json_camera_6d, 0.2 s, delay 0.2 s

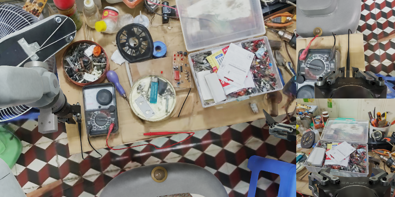R 346 10 965, -30 -61 73, 93 -36 8, 101. L -221 73 1147, 16 34 93, -98 16 11, 18. Camera 1165, 0 -19 -98
{"right": {"position": [0.346, 0.010, 0.965], "rotation": [-0.213, -0.701, -0.680, 0.929, -0.362, 0.082], "gripper": 0.101}, "left": {"position": [-0.221, 0.073, 1.147], "rotation": [0.109, 0.928, -0.357, -0.982, 0.156, 0.108], "gripper": 0.018}}

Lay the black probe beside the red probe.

{"right": {"position": [0.346, 0.010, 0.965], "rotation": [-0.213, -0.701, -0.680, 0.929, -0.362, 0.082], "gripper": 0.101}, "left": {"position": [-0.219, 0.077, 1.156], "rotation": [0.107, 0.928, -0.357, -0.982, 0.155, 0.108], "gripper": 0.016}}
